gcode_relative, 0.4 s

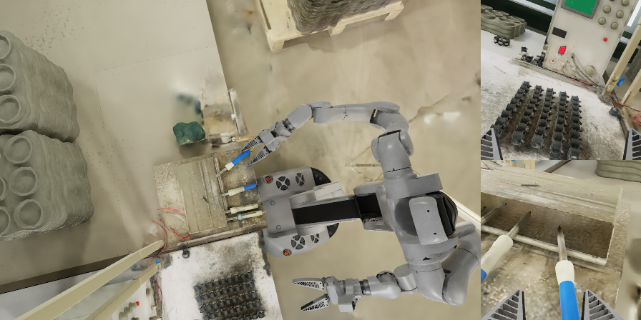R 433 -349 72, 79 32 -52, 37 -93 0, 55. L 364 253 184, 95 -1 -33, 10 -94 32, 119. Camera 523 -195 1444, -4 -11 -99, -97 23 2

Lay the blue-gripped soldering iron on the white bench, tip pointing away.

T1 G91 G1 X7.1 Y-8.3 Z-7.4 A-0.4 B0.9 C2.0 S55.6
